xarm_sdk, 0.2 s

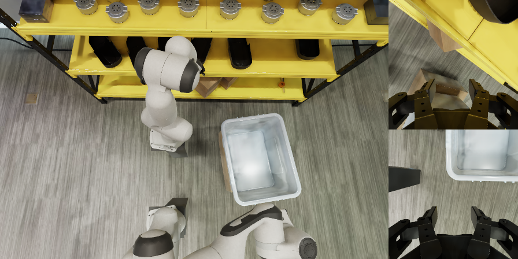R 451 -211 649, -6 3 -100, 99 16 -5, 50. L 173 631 473, 44 8 -89, 73 55 41, 49. Camera 125 4 1648, 0 23 -97, 100 -2 0
right.set_servo_cartesian([450.9, -210.8, 649.2, -176.9, -2.1, 98.9])
right.set_gripper_position(501)
left.set_servo_cartesian([173.1, 631.5, 473.1, 155.4, 10.7, 122.0])
left.set_gripper_position(486)

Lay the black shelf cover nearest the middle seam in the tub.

right.set_servo_cartesian([437.5, -251.6, 670.5, -177.8, -1.6, 98.0])
right.set_gripper_position(503)
left.set_servo_cartesian([176.9, 641.2, 484.1, 158.8, 3.6, 115.5])
left.set_gripper_position(441)
